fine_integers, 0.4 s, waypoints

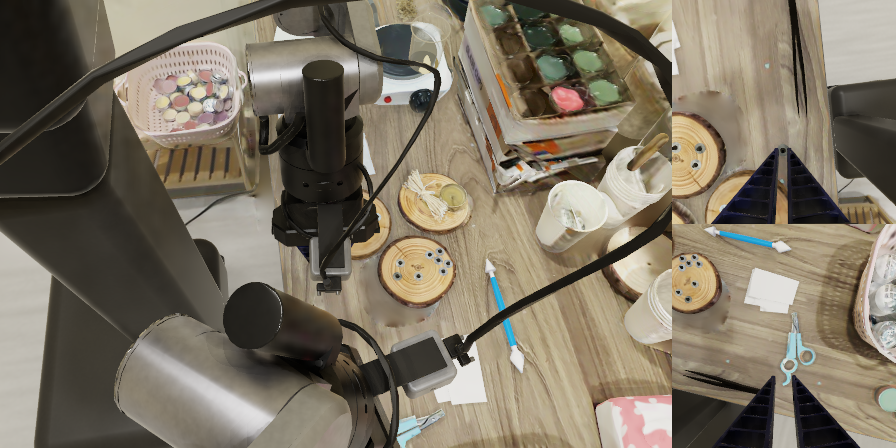R 256 -340 106, 41 11 -90, 26 -97 0, 18. L 231 -150 37, -3 -36 -93, -100 9 0, 11. Camera 201 -418 682, 7 46 -88, 99 -15 0
25594,-33978,10647,-29819,-3897,-6676,1844,23111,-14991,3707,19235,-21063,3572,1102

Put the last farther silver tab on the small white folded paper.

25588,-33982,10642,-29813,-3895,-6672,1982,22544,809,5278,19173,-21063,3584,548
